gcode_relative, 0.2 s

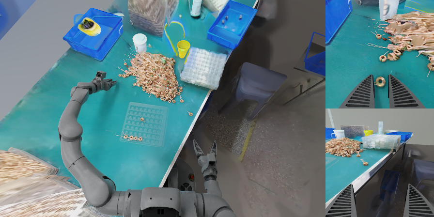R 337 -267 52, 93 -2 -37, -1 -100 2, 119. L 788 387 30, 66 -25 -71, -35 -94 1, 34. Camera 51 5 1143, 42 0 -91, 3 -100 1

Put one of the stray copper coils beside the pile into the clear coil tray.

T2 G91 G1 X1.5 Y0.0 Z-3.0 A0.0 B0.0 C0.0 S35.8
